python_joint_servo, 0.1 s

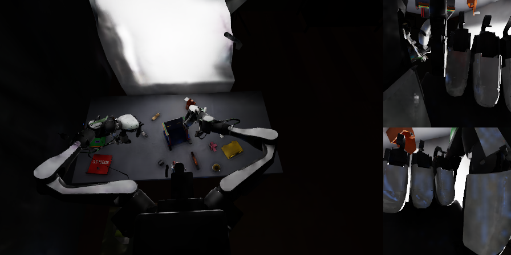R joints -17 -67 53 -67 -41 57, 441 -28 139, 0 88 -48, -95 15 28, 0, tips 40 85 66, 40 61 72, 24 76 9, 40 74 -4, 55 73 -17. L joints 24 -29 57 98 -38 -34, 342 249 162, -49 -37 -79, 69 -72 -10, 35, tips 32 -102 74, 32 -40 76, 19 -71 12, 33 -72 -1, 47 -71 -13. Camera -169 -33 1194, 48 -3 -88, -4 -100 1
right.servo_j([-0.288, -1.164, 0.929, -1.165, -0.720, 0.993])
right.gripper.move(0.000)
right.move_thumb(0.040, 0.085, 0.066)
right.move_index(0.040, 0.061, 0.072)
right.move_middle(0.024, 0.076, 0.009)
right.move_ring(0.040, 0.074, -0.004)
right.move_little(0.055, 0.073, -0.017)
left.servo_j([0.420, -0.503, 0.992, 1.710, -0.657, -0.598])
left.gripper.move(0.035)
left.move_thumb(0.032, -0.102, 0.074)
left.move_index(0.032, -0.040, 0.076)
left.move_middle(0.019, -0.071, 0.012)
left.move_ring(0.033, -0.072, -0.001)
left.move_little(0.047, -0.071, -0.013)

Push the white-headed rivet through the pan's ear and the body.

right.servo_j([-0.352, -1.161, 0.932, -1.185, -0.724, 1.006])
left.servo_j([0.553, -0.636, 1.111, 1.436, -0.638, -0.417])
left.gripper.move(0.041)
left.move_thumb(0.032, -0.101, 0.073)
left.move_index(0.032, -0.041, 0.076)
